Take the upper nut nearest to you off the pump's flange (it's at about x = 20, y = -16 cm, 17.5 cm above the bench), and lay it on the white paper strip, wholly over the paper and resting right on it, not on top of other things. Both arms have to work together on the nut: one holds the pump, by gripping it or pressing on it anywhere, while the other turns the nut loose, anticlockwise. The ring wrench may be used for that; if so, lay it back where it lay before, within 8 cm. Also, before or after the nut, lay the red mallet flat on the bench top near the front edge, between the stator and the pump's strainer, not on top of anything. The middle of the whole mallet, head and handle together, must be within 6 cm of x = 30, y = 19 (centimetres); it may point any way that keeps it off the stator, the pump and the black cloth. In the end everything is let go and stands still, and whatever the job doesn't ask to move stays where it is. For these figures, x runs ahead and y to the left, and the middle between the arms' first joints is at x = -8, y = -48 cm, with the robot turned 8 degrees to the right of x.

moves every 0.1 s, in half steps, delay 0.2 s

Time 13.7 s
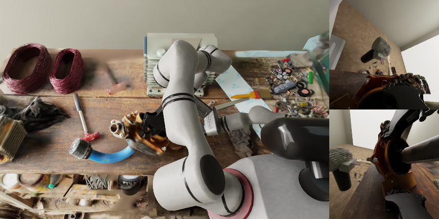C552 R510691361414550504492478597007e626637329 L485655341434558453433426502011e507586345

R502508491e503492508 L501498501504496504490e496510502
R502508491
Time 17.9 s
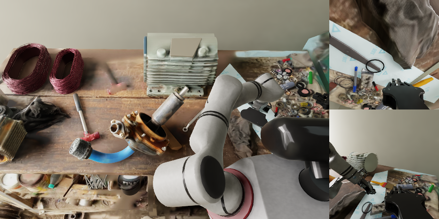C552 R648657389453535581587500550008e688622268 L610695402532586541421500561011e540609340

hold
L503504500
L501508501
L500510500
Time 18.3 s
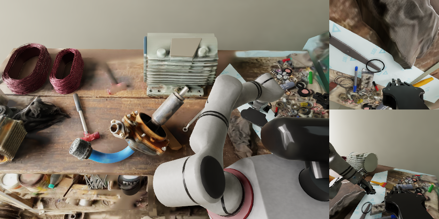C552 R648657389453535581587500550008e688622268 L610695402532585541421500561011e540609340

L500510497
L500510497
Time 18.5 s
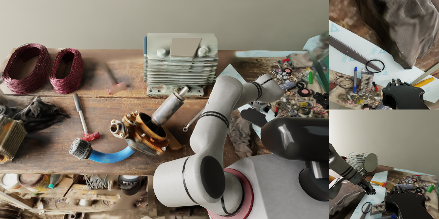C552 R648657389453535581587500550008e688622268 L610695402532585541421500562011e540610340

L497510500
L499510501
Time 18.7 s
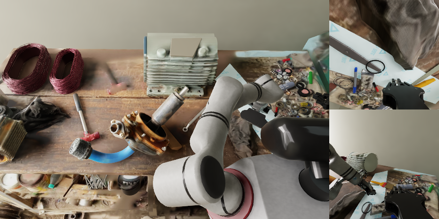C552 R648657389453535581587500550008e688622268 L610696402532585541421500562011e541610339

L499510499
L500500500
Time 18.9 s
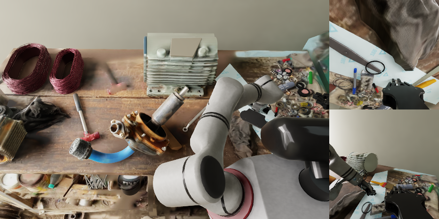C552 R648657389453535581587500550008e688622268 L610697402532585541421500562011e541611339

L500500500
hold
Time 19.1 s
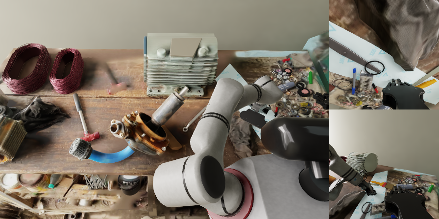C552 R648657389453535581587500550008e688622268 L610697402532585541421500562011e541611339

hold
hold
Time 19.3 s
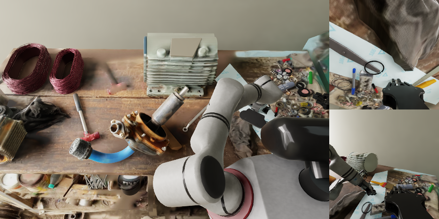C552 R648657389453535581587500550008e688622268 L610697402532585541421500562011e541611339

hold
R500500500500500500540 L500500497500500500529
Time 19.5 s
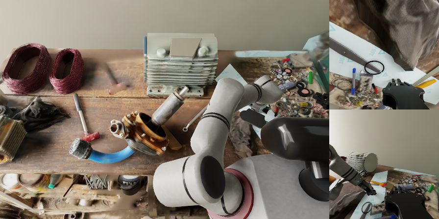C552 R648657389453535581587500550008e688622268 L610697402532585541421500562011e541611339

R500500500500500500540 L499498499500500500529
R500500500500500500540 L493478499499496499523
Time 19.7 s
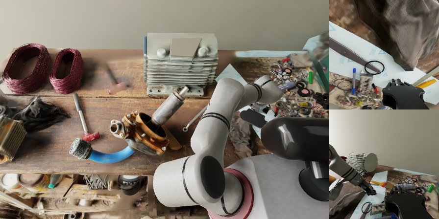C552 R648657389453535581587500550015e688622268 L610697402532585541421500562014e541611339

R500500500500500500523 L483462498497490497507
R500500500500500500511 L470424503497480495500
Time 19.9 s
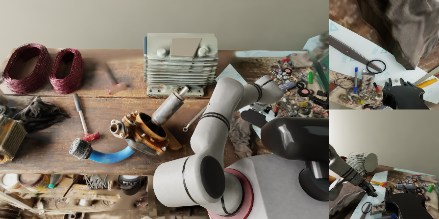C552 R648657389453535581587500550046e688622268 L611696401533585541421501561035e541610339

L456400504495472493500
L425394518494460489500
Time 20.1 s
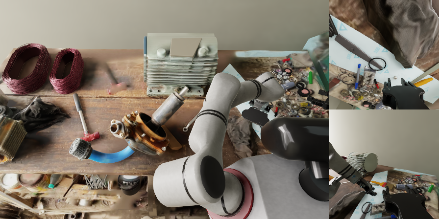C552 R648657389453535581587500550061e688622268 L609691400532586541418504557039e537607341

L401402524491450484500
L374422532488444484500
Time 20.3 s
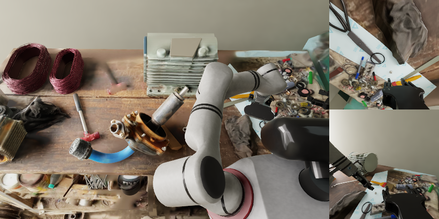C552 R648657389453535581587500550062e688622268 L604681400530586542412508546039e531600344

L369436533488442484500
L364450532488440484500
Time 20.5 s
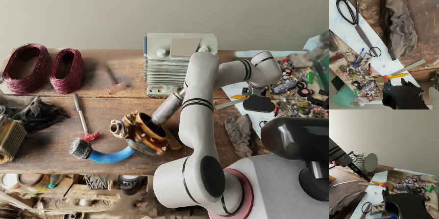C552 R648657389453535581587500550062e688622268 L594672403527586544405516528039e522595346

L364456532488440481500
L360464528489436479500
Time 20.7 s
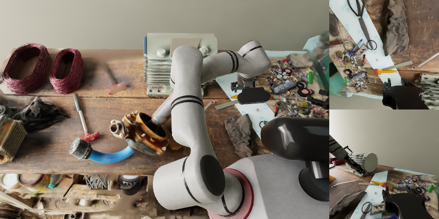C552 R648657389453535581587500550062e688622268 L580666406523586545403523506039e513591346

L358470523489432479500e420498482
L359478516489430479500e428502478
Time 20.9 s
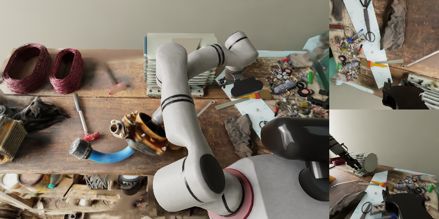C552 R648657389453535581587500550062e688622268 L567661409520587546406530483039e505589345

L359482513489426479500
L360488506490422478500
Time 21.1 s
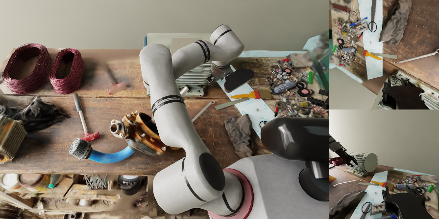C552 R648657389453535581587500550062e688622268 L553658411515587546416536459039e497588343

L363490501492418476500
L364498493493416478500
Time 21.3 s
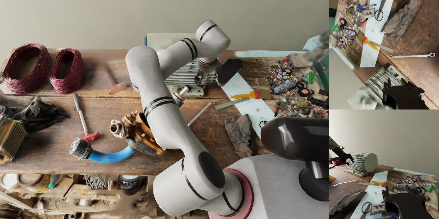C552 R648657389453535581587500550062e688622268 L539657412509588546434540436039e490588340

L368500492496416478500
L369504487496416478500
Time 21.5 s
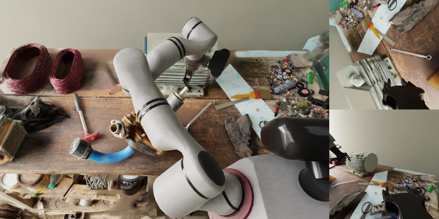C552 R648657389453535581587500550062e688622268 L525656412503589545461543419039e485587338

L369506485496414478500
L371508479500414479500e460514470
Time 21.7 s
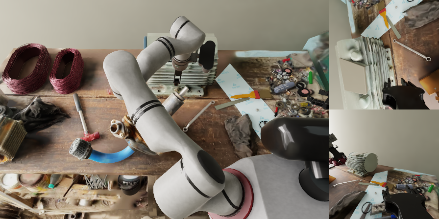C552 R648657389453535581587500550062e688622268 L512656411497590544492544410039e480587335

L374510473503416479500e459518468
L369516463502416480500
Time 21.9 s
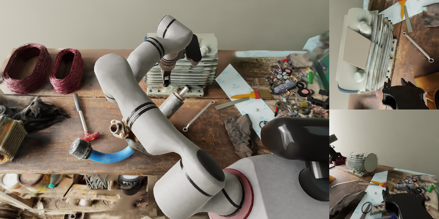C552 R648657389453535581587500550062e688622268 L499657409492591541524542413039e476587332

L367516459503414481500
L370516453506418481500
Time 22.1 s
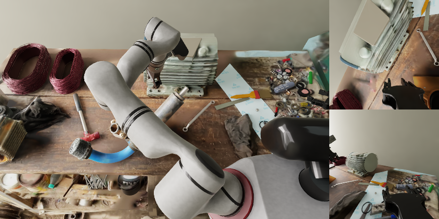C552 R648657389453535581587500550062e688622268 L487658406487591539553539425039e472589328

L371518446508420483500
L373520435508422485500
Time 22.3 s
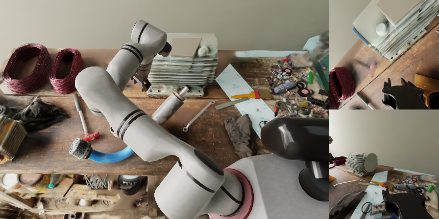C552 R648657389453535581587500550062e688622268 L474660402482592535577535446039e468589324

L379522429509424487500
L382528422511428488500
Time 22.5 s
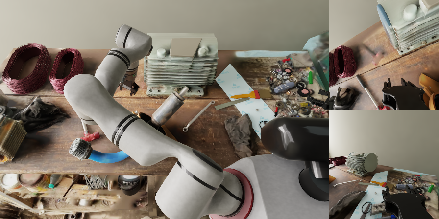C552 R648657389453535581587500550062e688622268 L461662396479592532591531472039e464590319

L385532419511432491500
L388546418509436492500e472526438
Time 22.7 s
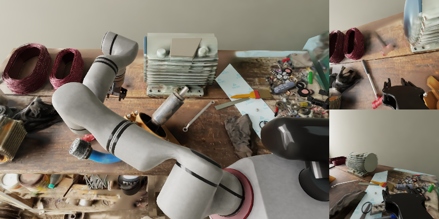C552 R648657389453535581587500550062e688622268 L449664389475592529596526500039e460590313

L392556420509440492500e478534443
L415572430504458496500
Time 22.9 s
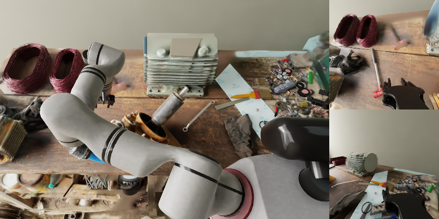C552 R648657389453535581587500550062e688622268 L438668381471592527594522524039e457591306

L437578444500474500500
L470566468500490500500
